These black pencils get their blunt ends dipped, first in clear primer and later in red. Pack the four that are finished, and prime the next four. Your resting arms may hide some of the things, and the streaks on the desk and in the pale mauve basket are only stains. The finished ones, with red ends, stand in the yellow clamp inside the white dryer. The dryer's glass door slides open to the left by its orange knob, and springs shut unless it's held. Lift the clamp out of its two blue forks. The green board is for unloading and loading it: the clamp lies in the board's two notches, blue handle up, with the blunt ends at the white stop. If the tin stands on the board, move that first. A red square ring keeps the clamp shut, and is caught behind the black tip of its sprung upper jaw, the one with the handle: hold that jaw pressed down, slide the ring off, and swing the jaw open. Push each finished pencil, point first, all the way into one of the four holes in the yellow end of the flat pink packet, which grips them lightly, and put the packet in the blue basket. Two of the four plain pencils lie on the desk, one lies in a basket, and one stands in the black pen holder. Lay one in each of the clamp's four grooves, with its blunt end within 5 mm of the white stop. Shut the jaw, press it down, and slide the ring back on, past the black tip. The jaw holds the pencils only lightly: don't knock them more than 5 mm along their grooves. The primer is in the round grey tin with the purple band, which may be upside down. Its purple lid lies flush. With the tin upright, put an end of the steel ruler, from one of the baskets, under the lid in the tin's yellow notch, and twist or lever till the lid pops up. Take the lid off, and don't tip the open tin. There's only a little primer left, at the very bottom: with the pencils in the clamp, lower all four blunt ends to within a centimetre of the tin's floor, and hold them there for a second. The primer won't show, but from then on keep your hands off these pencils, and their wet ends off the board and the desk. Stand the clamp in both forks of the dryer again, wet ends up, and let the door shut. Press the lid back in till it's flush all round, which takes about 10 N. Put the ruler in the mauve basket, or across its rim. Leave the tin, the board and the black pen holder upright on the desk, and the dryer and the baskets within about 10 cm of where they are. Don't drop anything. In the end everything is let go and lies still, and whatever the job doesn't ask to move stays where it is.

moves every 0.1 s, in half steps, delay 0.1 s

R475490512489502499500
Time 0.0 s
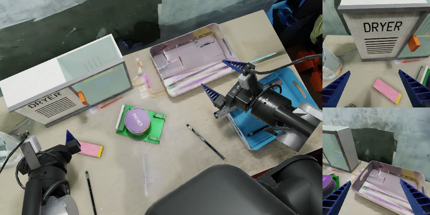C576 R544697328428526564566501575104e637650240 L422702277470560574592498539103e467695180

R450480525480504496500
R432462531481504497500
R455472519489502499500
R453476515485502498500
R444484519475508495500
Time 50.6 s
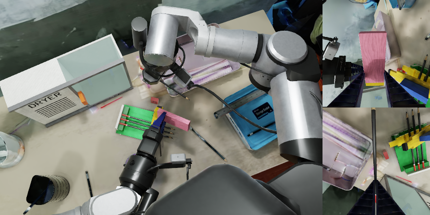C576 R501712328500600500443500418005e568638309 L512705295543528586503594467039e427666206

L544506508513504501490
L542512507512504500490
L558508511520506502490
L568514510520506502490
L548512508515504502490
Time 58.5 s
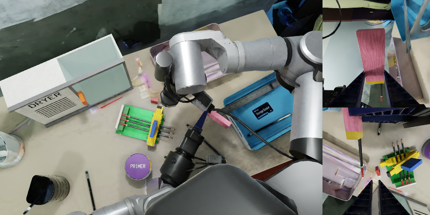C576 R512708310499600500443500418014e581637308 L542709300552500585500600500040e453685209

R448530487500484500500
R438536480500482500500
R458524488502490501500
R463528484500488500500
R457538479500482500500
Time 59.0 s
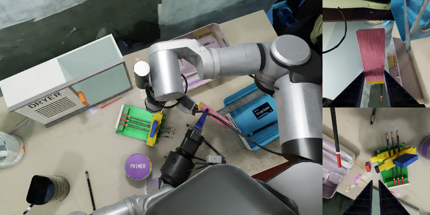C576 R501716307500600500454500411014e570642308 L542709300552500585500600500040e453685209

R452544471500478500500
R467530482500486500500
R470526484500488500500
R471524486502488501500
R472522485500490500500
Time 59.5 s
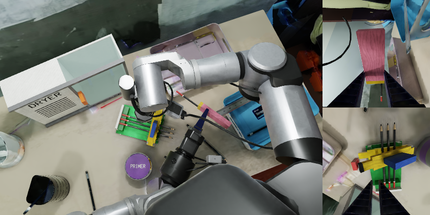C576 R492724301500600500467500406014e561647306 L542709300552500585500600500040e453685209

R478516490500492500500
R482514492502492501500
R485512494502494501500
R487508495499496502500
R489506496499496502500
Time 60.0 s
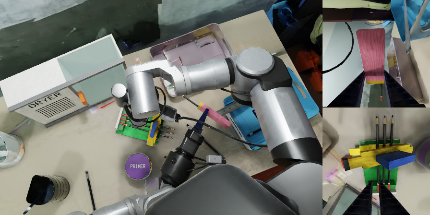C576 R488728299500600500472500404014e557649304 L542709300552500585500600500040e453685209

R489508494500496500500
R488508493500496500500
R489506496502496501500
R491502500
R494502499
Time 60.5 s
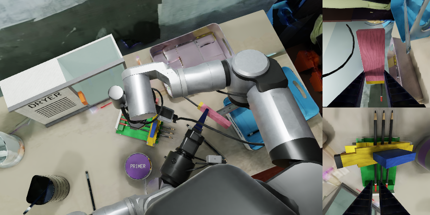C576 R487730298501600500474500403014e555650303 L542709300552500585500600500040e453685209

R496500500
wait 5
R497514501
R497528501500502500500
R500532500
R503528499498504499500
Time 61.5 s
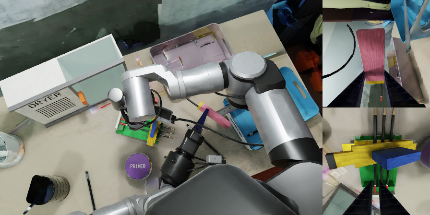C576 R485733298500600501474501403014e554651303 L542709300552500585500600500040e453685209

R502522501
R503516499
R501514498
R501516498
R503516499
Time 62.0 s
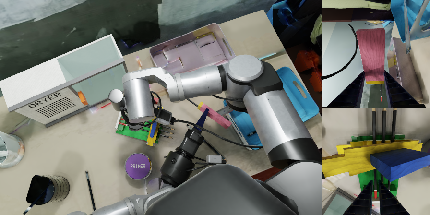C576 R485737298500600500473500404014e554653302 L542709300552500585500600500040e453685209

R503516499
R503512499
R503508499498502499486
R503504499500502500486
hold
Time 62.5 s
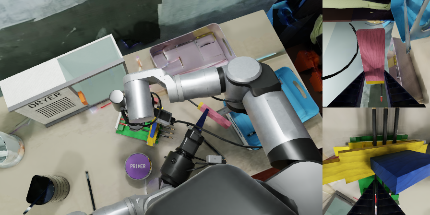C576 R485739298500600500473500404005e554654301 L542709300552500585500600500040e453685209

R502502496
R503502499
R503502499
R503502499
R503502499
R503502499
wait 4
R505492498498498499496
R511480497498494499496
R515472527
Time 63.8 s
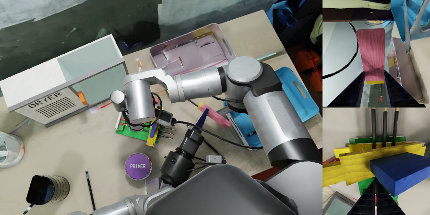C576 R487738297501600499474499403005e555653302 L542709300552500585500600500040e453685209

R515470556
R514472565
R518468558502504501496
R523464558502506501496
R524460564502508501496
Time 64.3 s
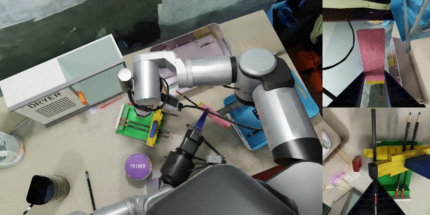C576 R492732309501600499474499404005e560649305 L542709300552500585500600500040e453685209

R512472541
R510456535500518500496
R515436536499532497496
R515422547501538498496e509472509
R513424539500536500496e505474507
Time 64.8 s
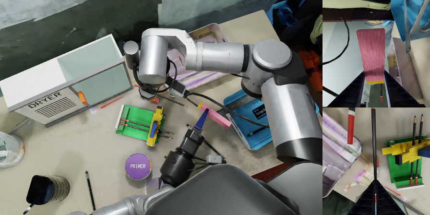C576 R498720321503600498454500411005e564643307 L542709300552500585500600500040e453685209

R515442536500530500496
R517458535500522500496
R513480521500512500496
R507492516
R506498510
